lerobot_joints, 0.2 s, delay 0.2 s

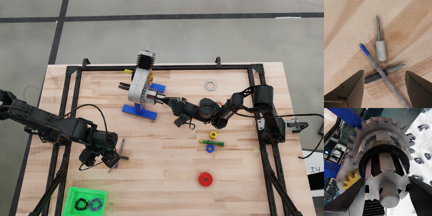R joints -11 121 37 87 11 -121, 131 -3 155, 39 92 7, -48 14 87, 40. L joints -13 75 37 -36 10 117, -86 231 71, -22 -23 -95, 64 70 -32, 39. Camera -276 -16 1053, 38 2 -92, 0 -100 -3
{"right_j1.pos": -11.4, "right_j2.pos": 120.9, "right_j3.pos": 37.2, "right_j4.pos": 86.7, "right_j5.pos": 11.0, "right_j6.pos": -120.9, "right_grip.pos": 50, "left_j1.pos": -12.9, "left_j2.pos": 75.3, "left_j3.pos": 36.5, "left_j4.pos": -35.5, "left_j5.pos": 9.9, "left_j6.pos": 117.0, "left_grip.pos": 48}

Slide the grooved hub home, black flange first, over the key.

{"right_j1.pos": -11.5, "right_j2.pos": 121.2, "right_j3.pos": 38.1, "right_j4.pos": 86.1, "right_j5.pos": 10.8, "right_j6.pos": -120.9, "right_grip.pos": 36, "left_j1.pos": -12.9, "left_j2.pos": 75.3, "left_j3.pos": 36.5, "left_j4.pos": -35.5, "left_j5.pos": 9.9, "left_j6.pos": 117.0, "left_grip.pos": 48}
